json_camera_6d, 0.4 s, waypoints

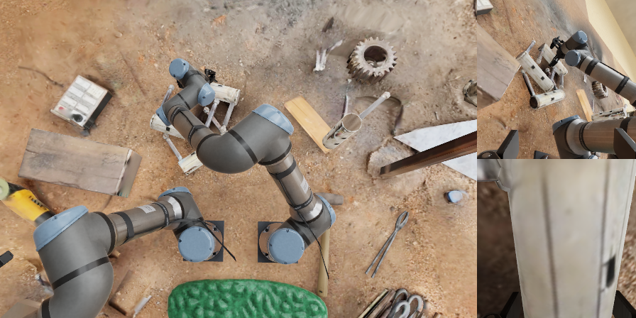R -118 -318 1334, 33 4 94, 28 -96 -6, 87. L -595 247 747, 57 -56 60, 61 -20 -77, 88. Camera 1257, -1 -21 -98
{"right": {"position": [-0.118, -0.318, 1.334], "rotation": [-0.900, -0.286, 0.329, 0.283, -0.957, -0.057], "gripper": 0.087}, "left": {"position": [-0.595, 0.247, 0.747], "rotation": [-0.553, -0.802, -0.225, 0.606, -0.201, -0.770], "gripper": 0.088}}

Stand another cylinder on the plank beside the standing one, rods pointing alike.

{"right": {"position": [-0.119, -0.319, 1.334], "rotation": [-0.901, -0.284, 0.328, 0.281, -0.958, -0.057], "gripper": 0.048}, "left": {"position": [-0.596, 0.247, 0.747], "rotation": [-0.553, -0.802, -0.226, 0.606, -0.200, -0.770], "gripper": 0.088}}
